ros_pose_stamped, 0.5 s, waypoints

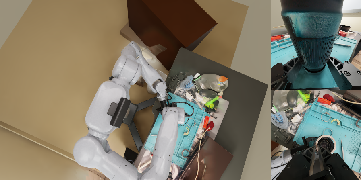R 354 117 165, 26 13 -96, 34 -94 -3, 5. L 361 95 23, 65 -66 -38, -71 -71 1, 59. Camera 120 14 1039, -7 17 -98, 92 39 0
right_pose: {position: {x: 0.3542, y: 0.1170, z: 0.1653}, orientation: {x: -0.975, y: -0.168, z: -0.143, w: 0.041}}
right_gripper: {position: 0.0051}
left_pose: {position: {x: 0.3613, y: 0.0954, z: 0.0225}, orientation: {x: 0.767, y: -0.316, z: 0.515, w: 0.217}}
left_gripper: {position: 0.0593}

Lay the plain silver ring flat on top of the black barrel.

right_pose: {position: {x: 0.3521, y: 0.1204, z: 0.1608}, orientation: {x: -0.974, y: -0.170, z: -0.144, w: 0.043}}
right_gripper: {position: 0.0000}
left_pose: {position: {x: 0.3613, y: 0.0953, z: 0.0225}, orientation: {x: 0.767, y: -0.316, z: 0.514, w: 0.216}}
left_gripper: {position: 0.0449}
